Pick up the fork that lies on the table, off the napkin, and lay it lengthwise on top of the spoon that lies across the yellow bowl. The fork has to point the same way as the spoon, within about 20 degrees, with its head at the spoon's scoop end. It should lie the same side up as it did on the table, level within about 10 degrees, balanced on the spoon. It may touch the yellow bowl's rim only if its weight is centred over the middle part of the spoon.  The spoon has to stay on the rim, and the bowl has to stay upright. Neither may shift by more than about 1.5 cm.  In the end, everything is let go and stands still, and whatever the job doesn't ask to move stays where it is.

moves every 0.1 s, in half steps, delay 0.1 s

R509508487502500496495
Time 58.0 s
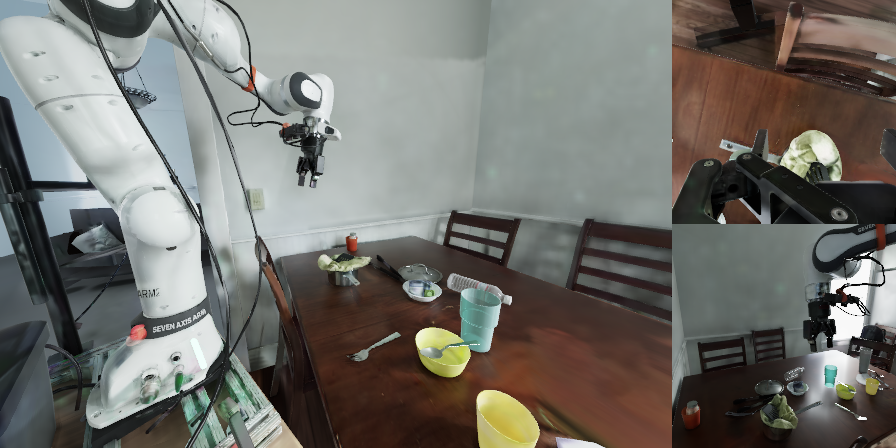C513 R474512433478597491445495583089e407434351

R518516473504500492495
R535528452505500490491
R546536431505500488495
R542530431505500488500
R542534427505498488500
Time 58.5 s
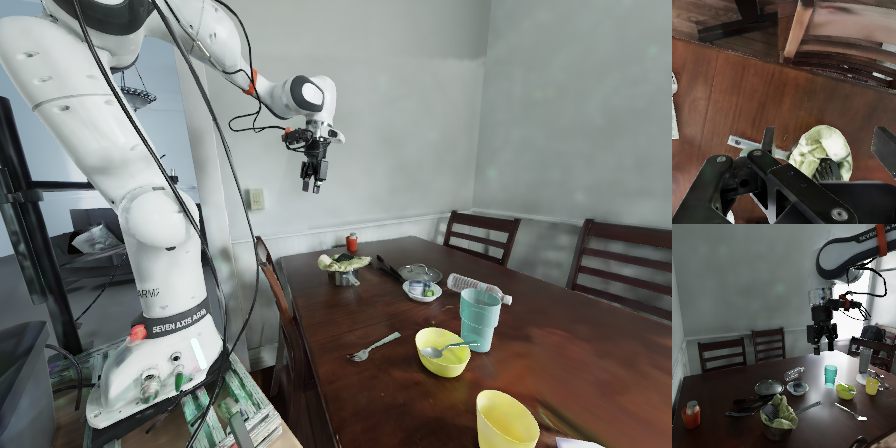C513 R479516428481598493446495584078e406434350

R542536425505498488500
R543542421505496488500
R545548419505498488491
R547550419505498488491
R545550419505496488493
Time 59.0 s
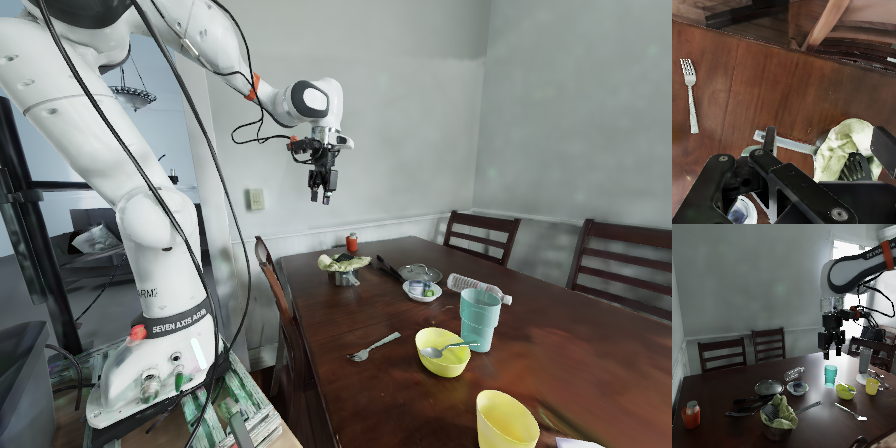C513 R487524416486599496447496585073e404434346

R545552421505496488495
R544554423505496486495
R544554425505496486500
R542556425505498488496
R540558428505498488500
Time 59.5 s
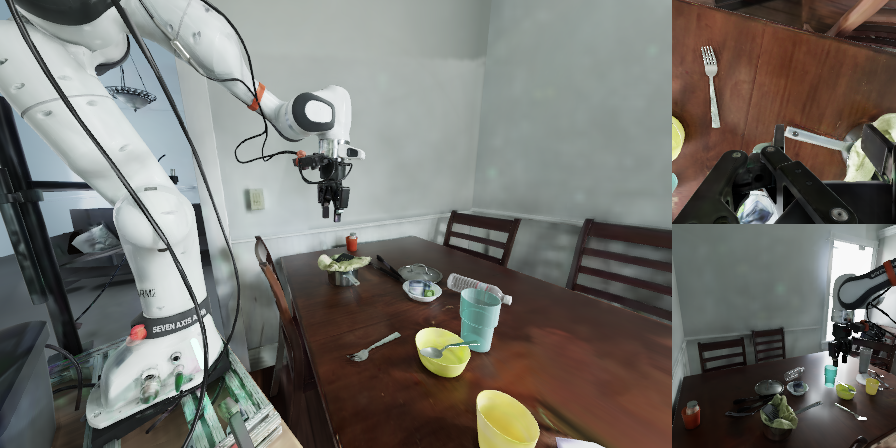C513 R496535404492600499447496585064e403434344

R540558428505498488500
R540562431503496488495
R540566433503496488495
R542570435503496488500
R542574435503496490496
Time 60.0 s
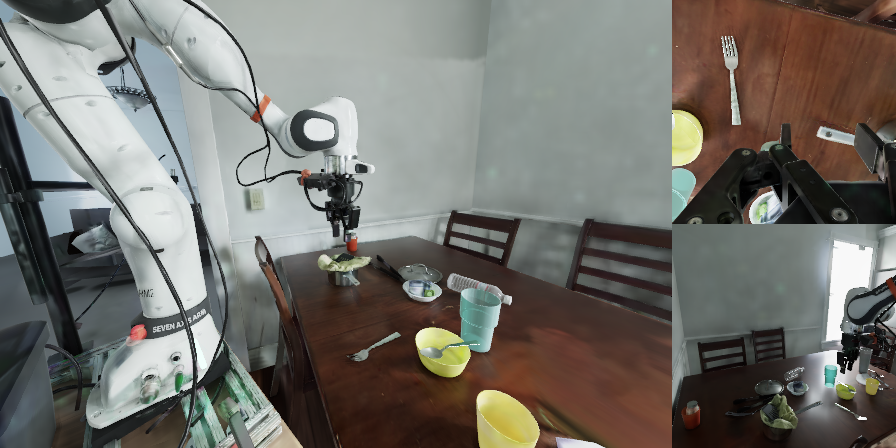C513 R503547392498600503447497585055e404434344

R542576437501496490500
R542576437501496490500
R541580441501498490495
R541582443501498490495
R539584446501498490500
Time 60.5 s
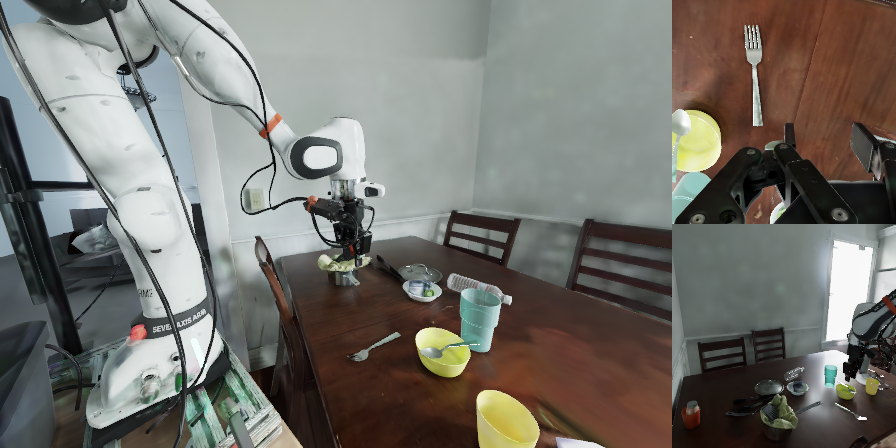C513 R510561382504600506447497585047e411434347

R535586452503498490500
R533588456504498492500
R532590458504498492500
R530594464504498492500
R528598470501498490500
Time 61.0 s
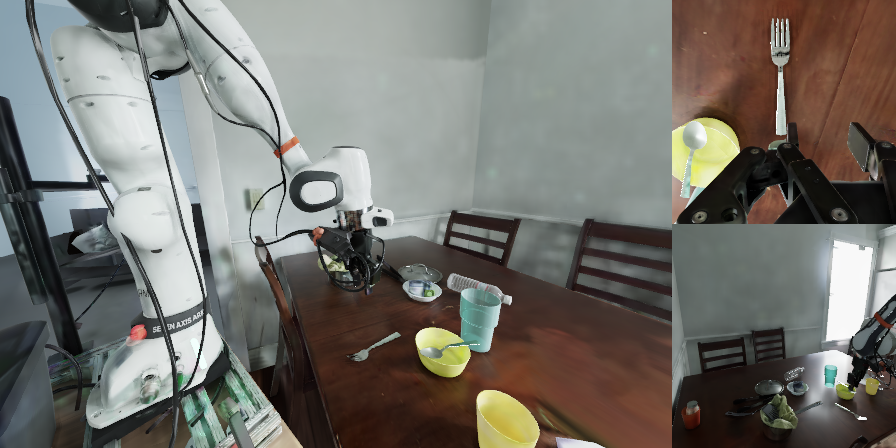C513 R515576374510599508448498585045e424435353

R524594472499498490500
R521572477498496492500
R521562485498496494500
R524550493500496492500
R524546495502498492500
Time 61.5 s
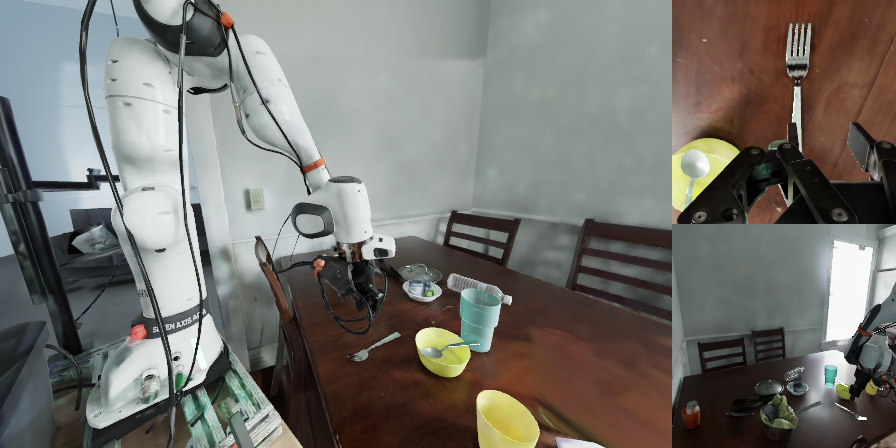C513 R517591370514599510448498585045e438439363

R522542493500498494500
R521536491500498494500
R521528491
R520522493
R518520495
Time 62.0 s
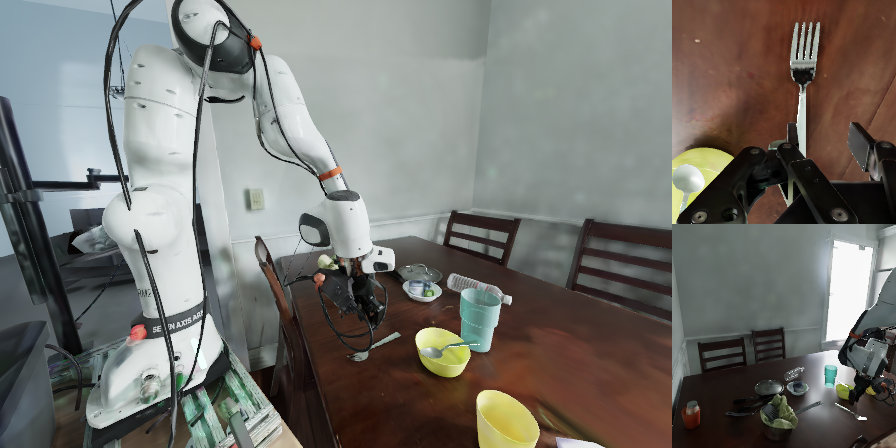C513 R518598369516598511448499585045e445443368

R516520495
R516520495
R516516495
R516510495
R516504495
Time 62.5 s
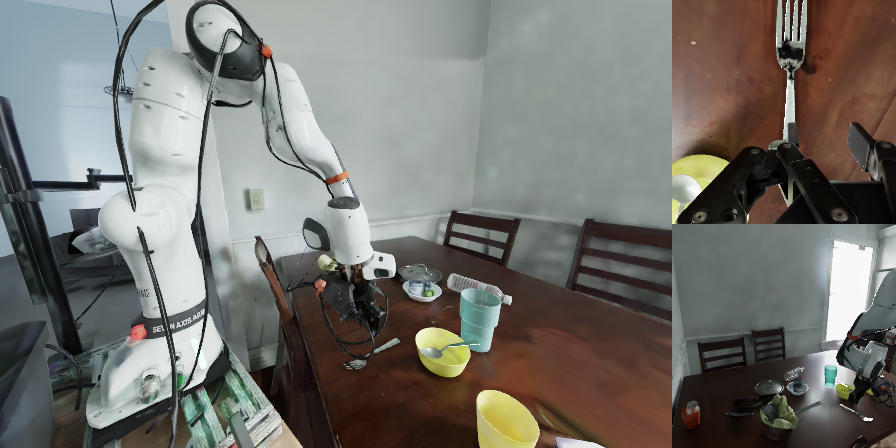C513 R518601369516598511447499585045e449445369

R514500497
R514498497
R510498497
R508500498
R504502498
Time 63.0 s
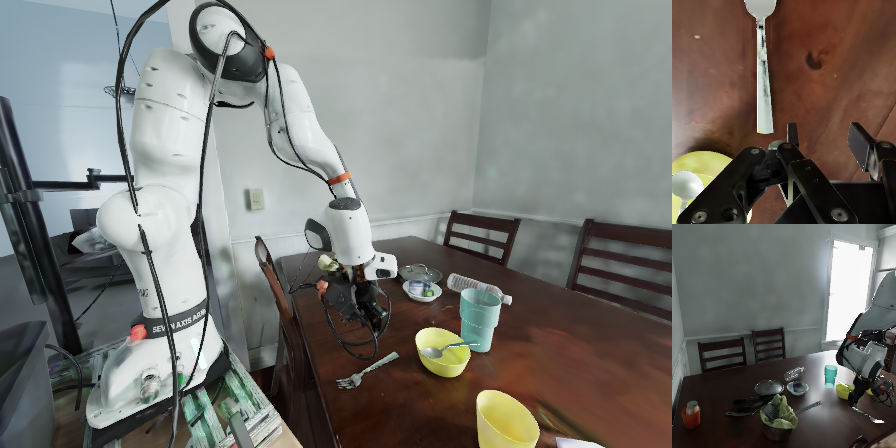C513 R519601369517598511447500585045e450445369

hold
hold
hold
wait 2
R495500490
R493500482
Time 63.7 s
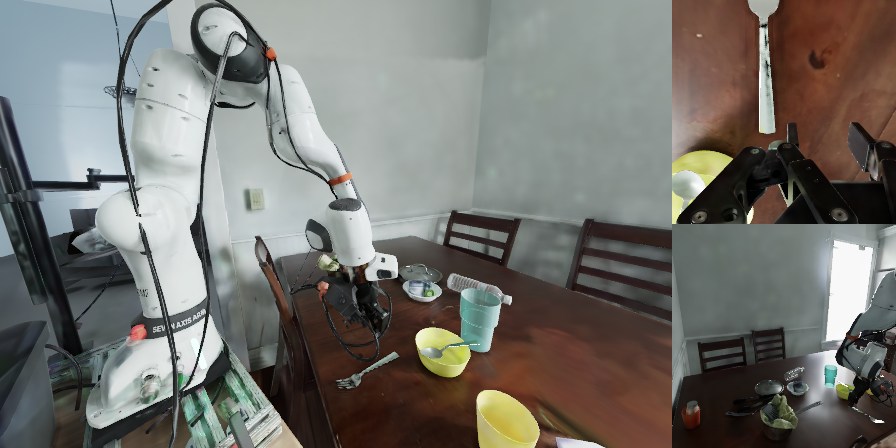C513 R520602368517598511447500585045e451446369

R486504465500502500492
R479506451500502500492
R472512438500502500491
R468518430
R473514450
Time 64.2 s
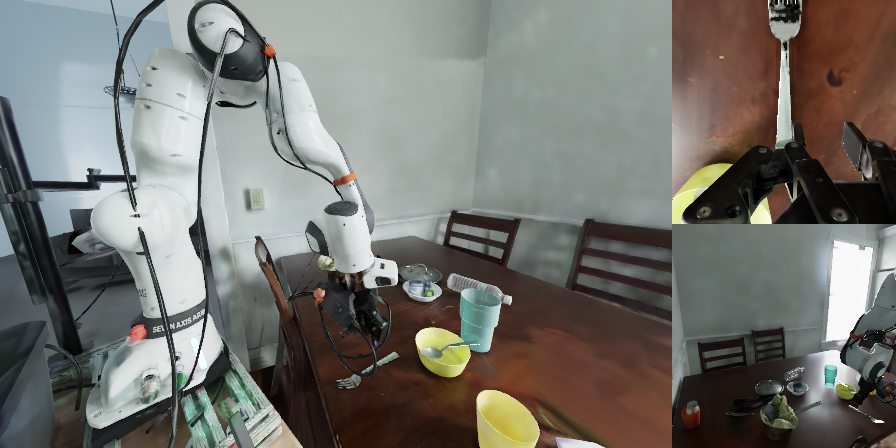C513 R518603361518598511448501586036e452446367

R475520457
R478524469
R480528473
R489522483
R497522490
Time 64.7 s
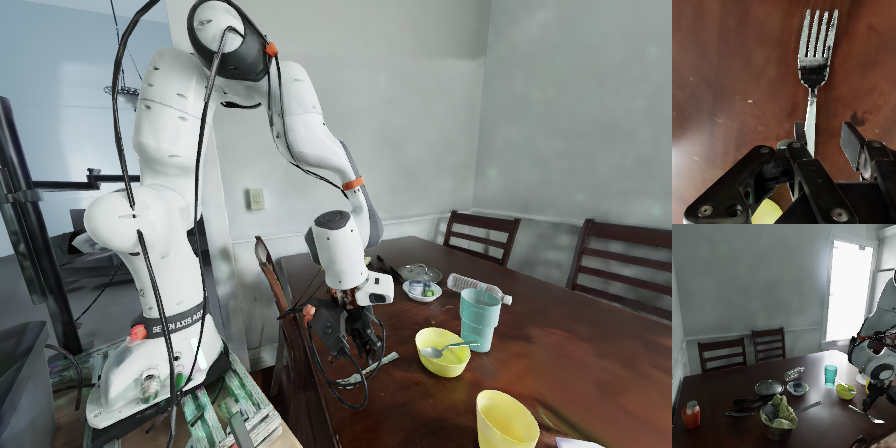C513 R513607352518598509449501586034e455447364

R502522498504500500500
R502524502
R502524502
R504522502
R506522504
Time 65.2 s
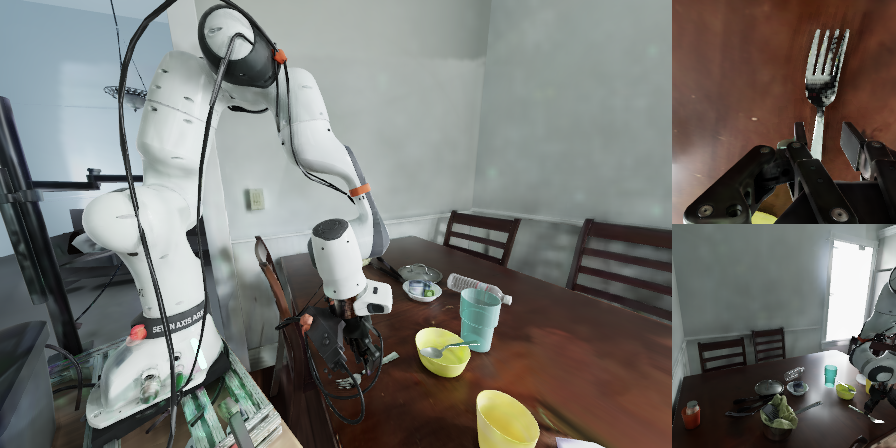C513 R512611350518598509449502586034e459450364

R506522504
R506518506
R506512506
R506506506
R506500506
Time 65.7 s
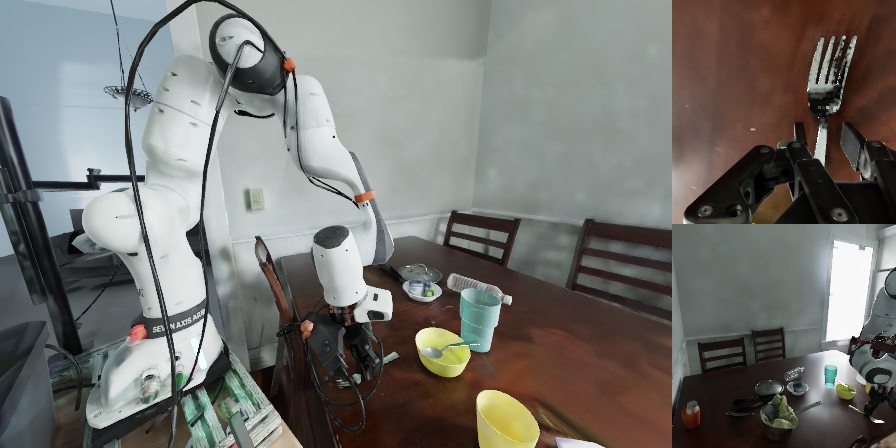C513 R512614350517598509449502586034e462452365

R506498506
R504498504
hold
hold
hold
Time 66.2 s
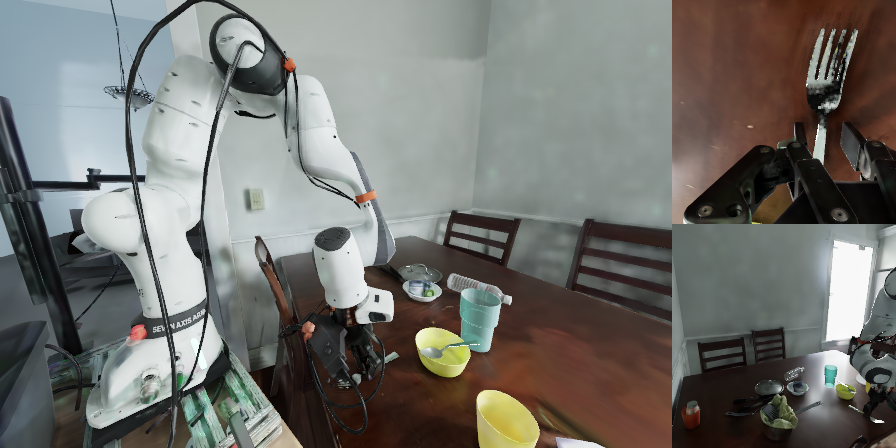C513 R513614351518598511449500586034e462453365

hold
hold
hold
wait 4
R500498502500500500466
R500498502500500500466
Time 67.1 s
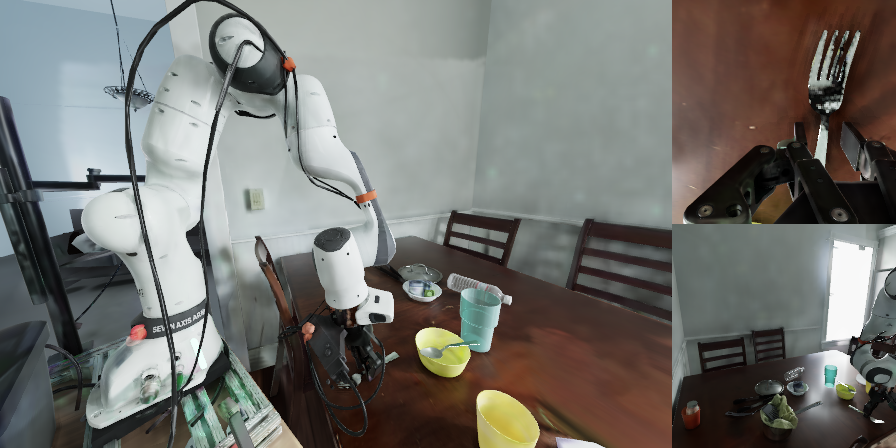C513 R513614350518598511449500586033e462453365

R500498502500500500469
R500498502500500500479
R500498502500500500489
R500498500500500500490
R498498500500502500490
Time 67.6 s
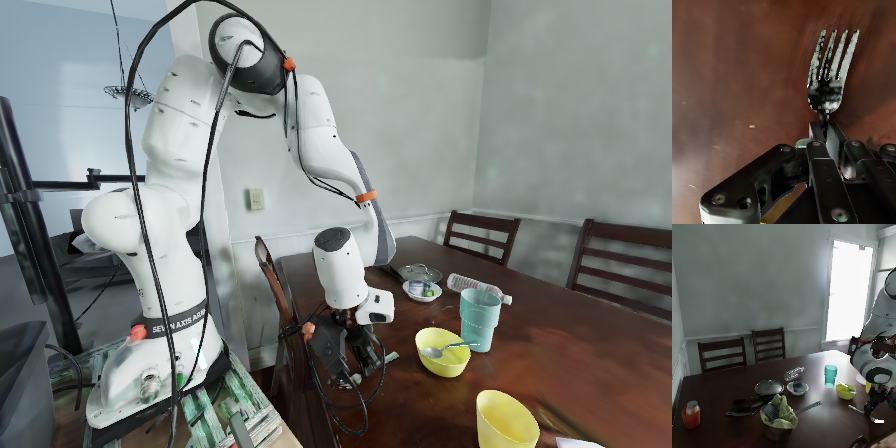C513 R513614351518598511449500586010e462452365

R498498500500502500490
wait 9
R500484500
R502468500
R508436498
R514410495
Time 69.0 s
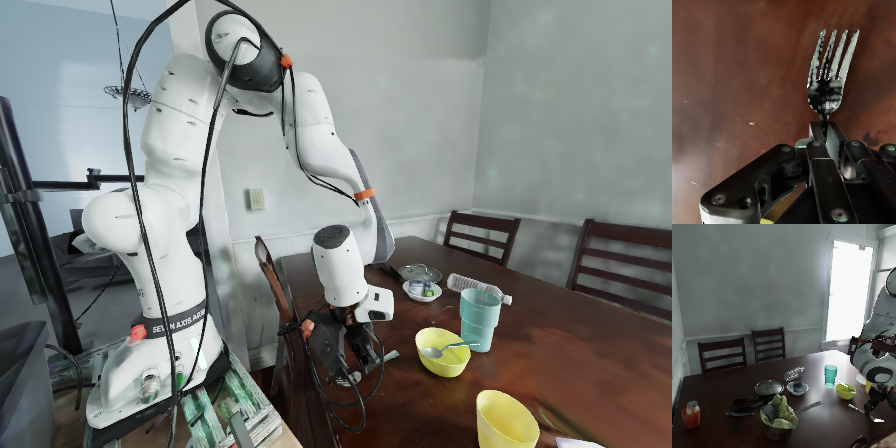C513 R513612351518598511450499587010e460451364

R527388490498504500490
R539376488498510500490
R559382484500516500490
R573394484502520500490
R581422479502520500490
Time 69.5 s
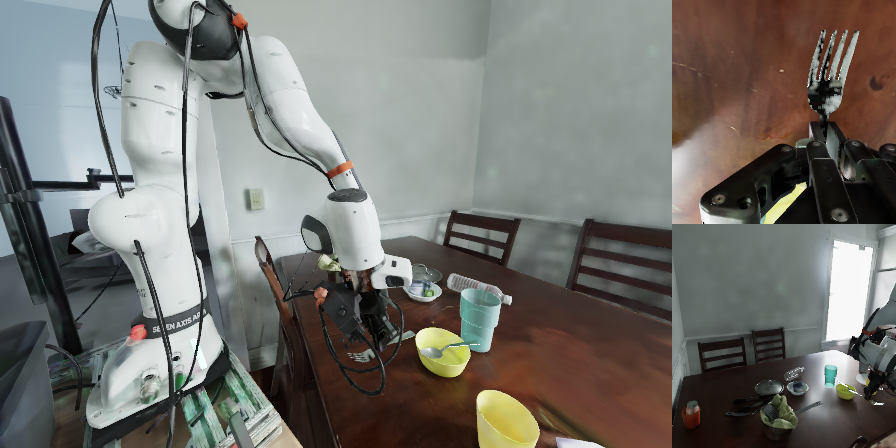C513 R522593348519598509454501589010e446442361

R587448475502518502490
R587468475500514502490
R594488470498512502490
R600502468496512504490
R598514468494510504490
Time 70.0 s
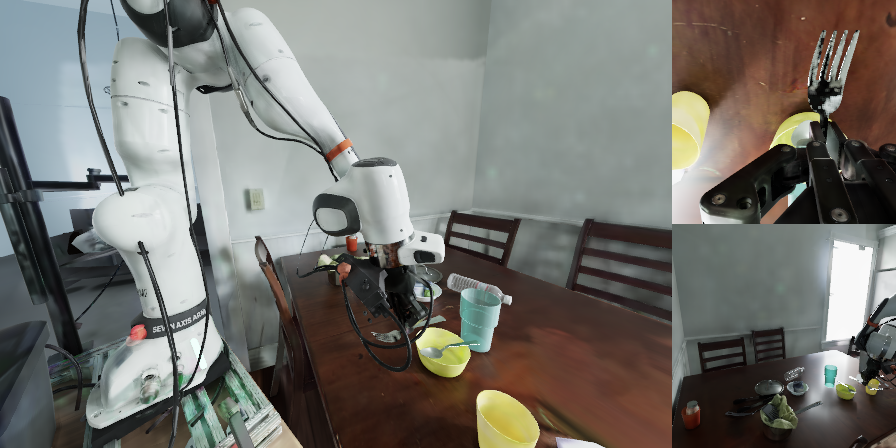C513 R536582345522597510465498594010e442440358

R580520469494508506490
R570526470492506506490
R562526472494506506490
R558526472494506504490
R554524473494506504490
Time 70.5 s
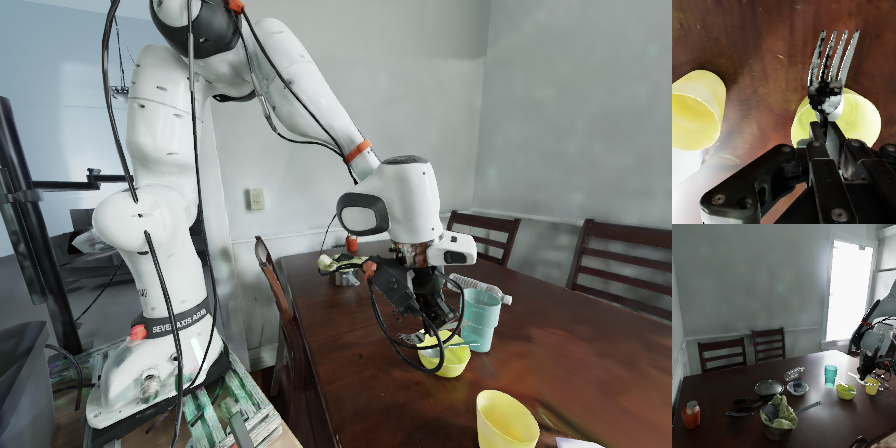C513 R547582342522597508471499596010e449443360

R549522475496506504490
R541522480496504504490
R537522480496504504490
R535522482496506504490
R535522482498508504490
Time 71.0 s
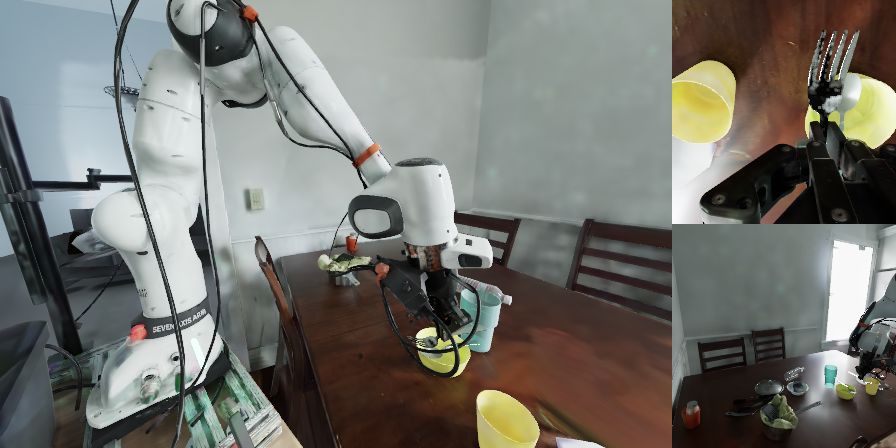C513 R552583340522597506475499597010e454446362

R535522482498508504490
R529520482498506504490
R525520484
R519518487
R517516489
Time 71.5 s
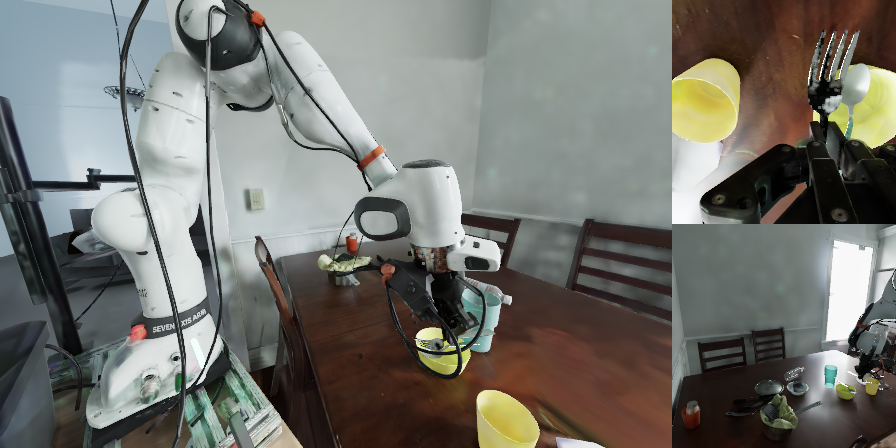C513 R555584339522597505480499598010e456447362

R515516489
R515516489
R515514489
R512512493
R508508498
